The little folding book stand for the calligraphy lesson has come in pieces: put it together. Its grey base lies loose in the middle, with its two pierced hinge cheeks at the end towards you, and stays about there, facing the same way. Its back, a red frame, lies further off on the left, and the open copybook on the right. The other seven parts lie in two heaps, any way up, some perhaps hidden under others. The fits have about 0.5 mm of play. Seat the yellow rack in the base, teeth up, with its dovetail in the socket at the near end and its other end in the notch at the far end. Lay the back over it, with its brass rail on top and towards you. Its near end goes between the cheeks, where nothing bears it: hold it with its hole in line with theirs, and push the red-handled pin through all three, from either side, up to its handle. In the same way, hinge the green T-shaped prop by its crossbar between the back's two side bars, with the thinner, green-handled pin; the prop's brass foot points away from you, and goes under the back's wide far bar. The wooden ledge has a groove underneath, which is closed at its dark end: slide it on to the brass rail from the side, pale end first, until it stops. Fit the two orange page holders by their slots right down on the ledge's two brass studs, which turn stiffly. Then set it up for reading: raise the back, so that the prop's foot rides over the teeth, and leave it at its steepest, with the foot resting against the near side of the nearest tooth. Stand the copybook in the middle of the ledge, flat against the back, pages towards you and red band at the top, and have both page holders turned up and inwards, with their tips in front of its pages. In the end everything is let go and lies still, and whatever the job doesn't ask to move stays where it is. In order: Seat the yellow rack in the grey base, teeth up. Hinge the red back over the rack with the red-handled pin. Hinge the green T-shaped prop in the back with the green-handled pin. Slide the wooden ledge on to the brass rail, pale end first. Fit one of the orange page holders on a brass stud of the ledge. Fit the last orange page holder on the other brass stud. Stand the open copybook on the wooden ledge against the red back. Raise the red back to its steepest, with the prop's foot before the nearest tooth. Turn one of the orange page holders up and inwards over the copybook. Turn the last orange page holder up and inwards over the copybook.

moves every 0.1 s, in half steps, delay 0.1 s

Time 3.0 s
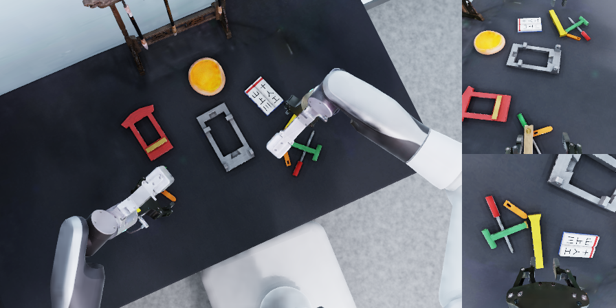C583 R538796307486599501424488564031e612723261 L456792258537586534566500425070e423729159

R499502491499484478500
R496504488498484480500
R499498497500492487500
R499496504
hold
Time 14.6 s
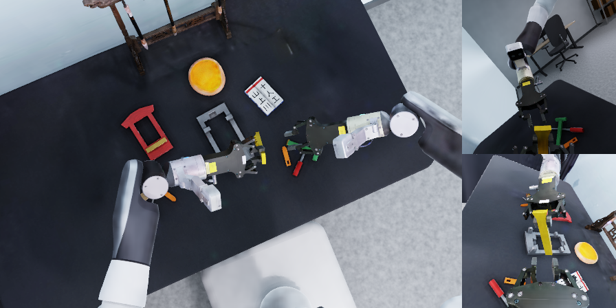C583 R532783290409541488474467591027e641719248 L518777282594524524507555417018e444744191

R525512508488518473500 L485514507505514535490
R524512510488518475500 L487512508505514535490
R524512510486518474500 L489512509505512535490
R525514508486516472500 L489512509505512535490
R523514508488516473500 L487512506505514535490e497454533
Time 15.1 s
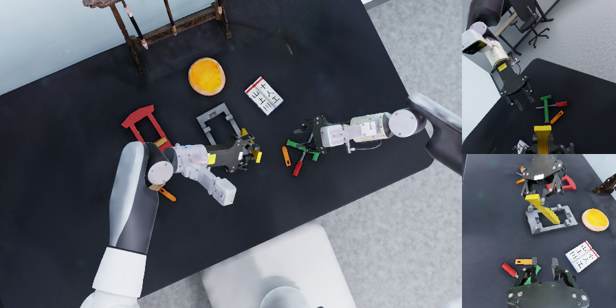C583 R539788292421562496484486598027e644714246 L514783283583554515479555419018e443736198

R523512508488516475500 L489512507505514535490e498450535
R524512510488518475500 L486514510506514538490
R522514510486518472500 L489514509504514537490
R509506503493510485500 L489512507505514535490
R496496501 L489512507505514535490
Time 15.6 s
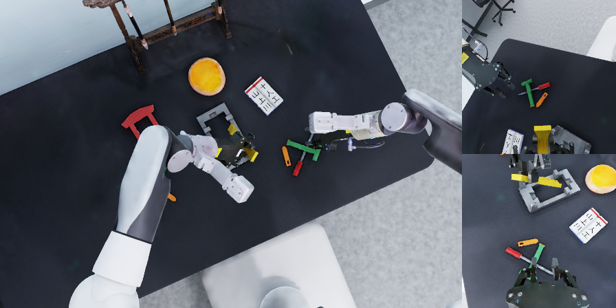C583 R545792294438578498497500600027e644712247 L510788285563578508452546425018e444727206

L489514507505514535490e514452534
L491512508505514535490e517446536
L482512509504514537490
L485514507504514537490
L487516508504514537490
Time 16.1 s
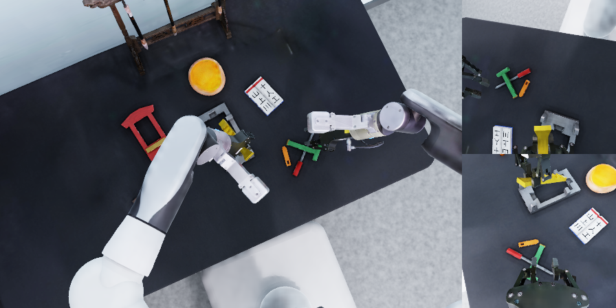C583 R545792294438579498497500600027e643712247 L506792286535593505431529433018e449717214

L489514509504514537490e537456534
L489514509505512535490e540452533
L482512511504514537490
L482514509504514537490
L489516509504514537490
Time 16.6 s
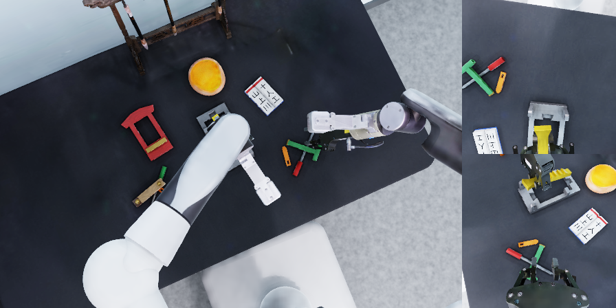C583 R545792294438578498497500600027e643712247 L502797288504600505418506443018e459710221

L489518507504514537490e557476524
L489518507502514537490e562476523
L489520509504510527490
L494524504502504511490
L496526501501500504490
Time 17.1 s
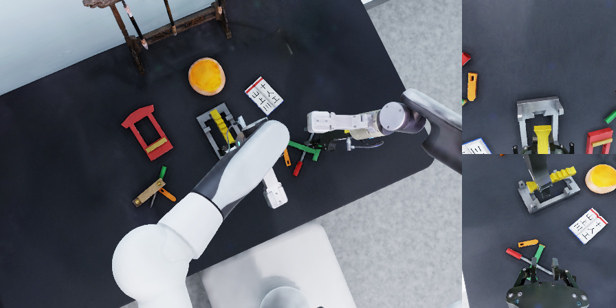C583 R545792294438578498497500600027e643712247 L500801289477597509414484451018e471707226

L496522501501500504490
L500520500501502504490e518500504
L500518500e518498504
L497512503501502504490
L495512502
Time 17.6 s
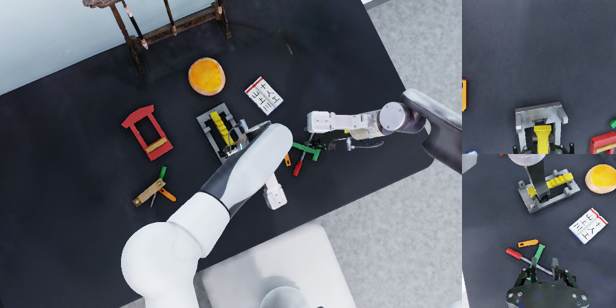C583 R545792294438578498497500600027e643712247 L499806289474596509414481452018e475709226

L498514499499502502490
L500508500
hold
hold
hold
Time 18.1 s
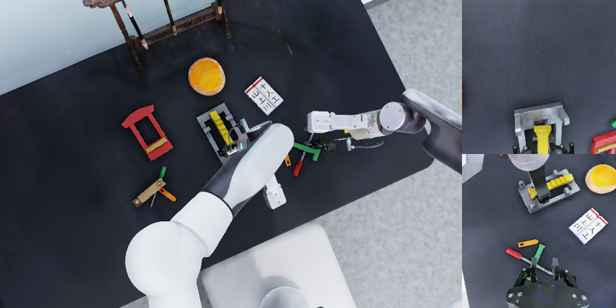C583 R545792294438578498497500600027e643712247 L499808290473596509414480453018e476710226

hold
L498506499497498501490
L496508499494498500490
L499510497
L500510500
L501508503
L498504506502500501490
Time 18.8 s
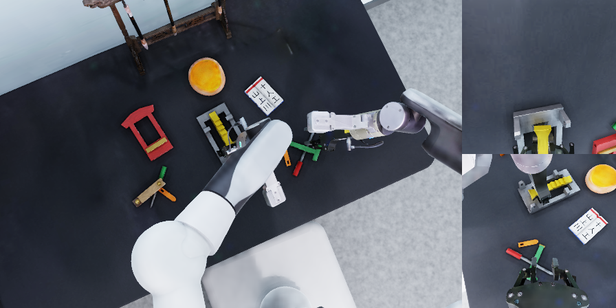C583 R545792294438578498497500600027e643712247 L498810290473596507415479453018e478712226

L497506503505500504490
L497510501509500505490
L501508503507500504490
L501502503
L503500503504500495490
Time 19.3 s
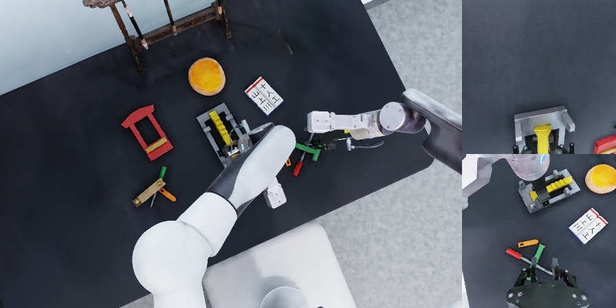C583 R545792294438578498497500600027e643712247 L498811290470595511415479452018e478712226

L503500503506500489490
L501500503508500484490
L501502503510500482490
L500506500511500480490
L500510500511500480490
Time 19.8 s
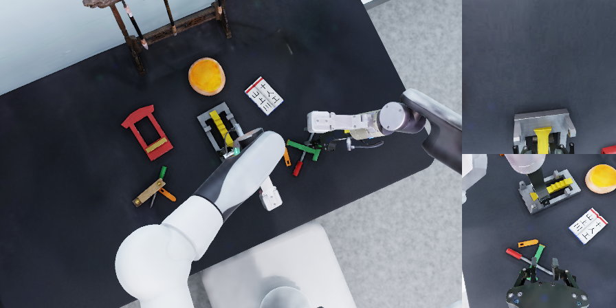C583 R545792294438578498497500600027e643712247 L499813291481597517413491451018e471711225

L500506500506500487490
hold
hold
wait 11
R501502492504486493491 L499502497500500500514
R499506485509472486491 L499502497500500500513
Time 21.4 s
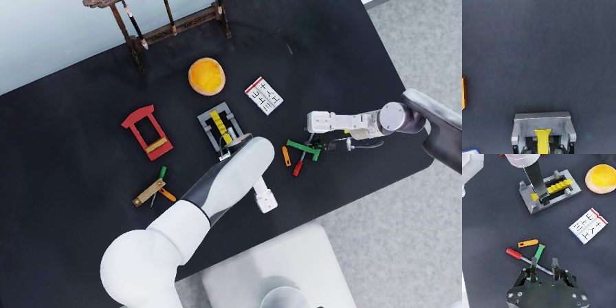C583 R545792294439579498496500600026e643712248 L499813291487597521413499451018e465710223

R494504481512466483493 L499502497500500500511
R494504481512466483500
R492502480512466485500 L501472496
R492502480510468484500 L502442494e472474495
R494500487506480489500 L501446503e479478495
